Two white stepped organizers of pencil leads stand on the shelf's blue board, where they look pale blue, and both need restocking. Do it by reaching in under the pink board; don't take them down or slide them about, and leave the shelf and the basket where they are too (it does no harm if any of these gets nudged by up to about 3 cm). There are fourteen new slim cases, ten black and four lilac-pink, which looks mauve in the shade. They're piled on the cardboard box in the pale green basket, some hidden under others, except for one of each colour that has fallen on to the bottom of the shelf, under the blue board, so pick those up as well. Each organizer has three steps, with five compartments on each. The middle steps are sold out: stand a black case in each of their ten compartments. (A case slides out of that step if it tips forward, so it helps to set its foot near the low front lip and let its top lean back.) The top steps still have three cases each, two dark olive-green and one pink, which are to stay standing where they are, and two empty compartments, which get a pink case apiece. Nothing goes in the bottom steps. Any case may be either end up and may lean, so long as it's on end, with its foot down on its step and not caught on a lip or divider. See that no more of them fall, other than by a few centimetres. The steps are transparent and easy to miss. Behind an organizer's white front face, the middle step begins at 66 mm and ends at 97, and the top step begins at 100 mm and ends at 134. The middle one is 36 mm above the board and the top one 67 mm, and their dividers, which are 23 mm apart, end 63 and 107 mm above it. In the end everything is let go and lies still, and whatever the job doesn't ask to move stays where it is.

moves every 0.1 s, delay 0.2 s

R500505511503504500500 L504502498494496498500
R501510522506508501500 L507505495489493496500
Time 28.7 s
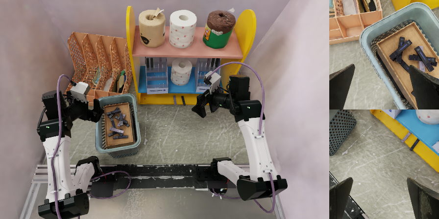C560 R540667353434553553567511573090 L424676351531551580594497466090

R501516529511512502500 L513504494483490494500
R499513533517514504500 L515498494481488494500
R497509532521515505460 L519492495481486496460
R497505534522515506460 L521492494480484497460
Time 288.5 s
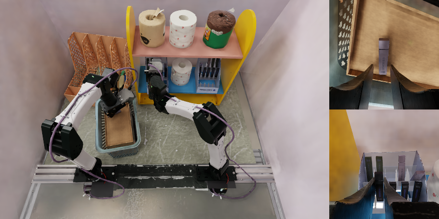C560 R486673413491487599599503510012 L438701355515599508550500413020

R498524502496500496490 L500493500503500499495
R499526501496500496490 L500487500506500498495
R499523501496500496490 L500480500508500497490
R499523500496499496490 L500475500510500496490
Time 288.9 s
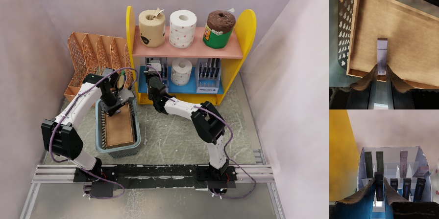C560 R486676413491488599600502509012 L437701355515599508550500413013

R499523500495499495490 L500472500512500496490
R499523500495499495490 L501473500511500496490
R499523500495499495490 L501477501510500497490
R499523500495499495490 L501479502509500497490
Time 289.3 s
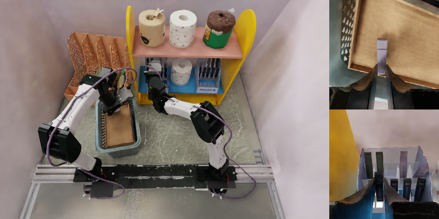C560 R486676414492487599600503509012 L437698355516598514550504414012

R499523500495499495490 L501479503508500497490
R500522500495499495490 L501477503509500497490
R500522500495499495490 L501476503510500497490
R500521500495500495490 L501477502509500497490
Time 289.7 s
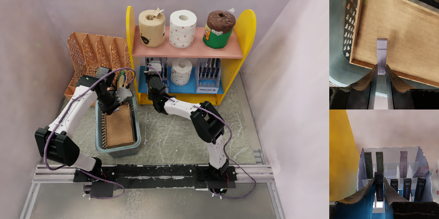C560 R486676414492487599600503509012 L437696355517597517550506414012

R500520500495500495490 L501480502508500497490
R500520500495500495490 L501482503507500497490
R500519500495500495490 L501484503506500498490
R500519500495500495490 L501485503506500498490
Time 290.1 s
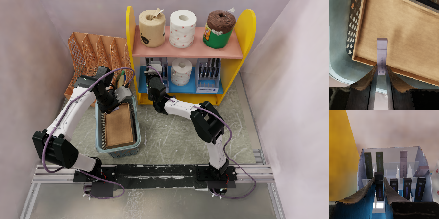C560 R486676414491486599599504509012 L437693355518596520550509414012

R500518500495500495490 L501485503506500498490
R500518500495500494490 L501487502505500498490
R500518500495500494490 L501491501504500498490
R500518500495500494490 L500496500
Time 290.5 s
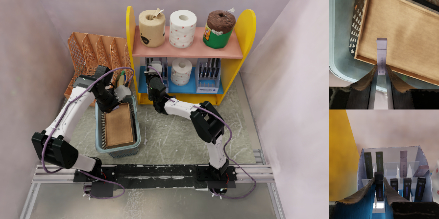C560 R486676414491486599599504509012 L437691355519596523550511414012

R500518500495500494490
R500518500495500494490 L500502500
R500518500495500494490 L501502500
R500518500495500494490 L501502500
